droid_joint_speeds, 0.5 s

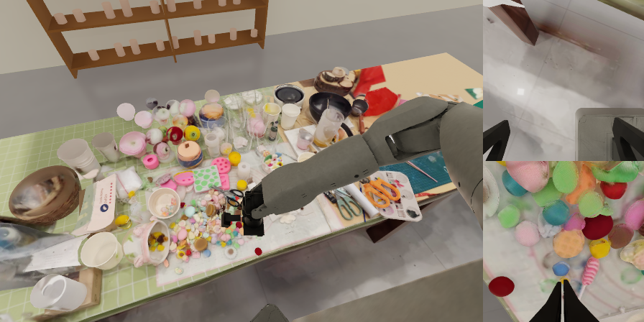R joints -49 -56 99 102 -69 -54 -13, 382 -238 40, 0 0 -100, 77 -64 0, 2. L joints -27 50 -21 -108 65 30 -32, 327 330 21, 43 0 -90, 0 -100 0, 89. Torso joints -66. Base. Head -40 54. Camera 182 5 861, 44 -40 -80, -65 -76 2

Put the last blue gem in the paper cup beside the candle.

[0.01, 0.02, 0.02, -0.05, 0.03, 0.05, 0.02, 0.69, 0.00, 0.00, 0.00, 0.00, 0.00, 0.00, 0.00, 0.01, 0.000, 0.000, 0.000, 0.000, 0.00, 0.00]
